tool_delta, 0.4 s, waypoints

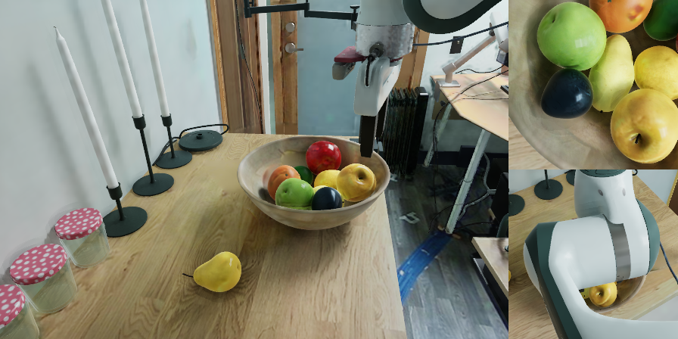R 199 308 606, 0 100 0, 47 0 89, 79. Camera 510, -4 51 86, 100 7 0

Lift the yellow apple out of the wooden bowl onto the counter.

R493510499500500500501
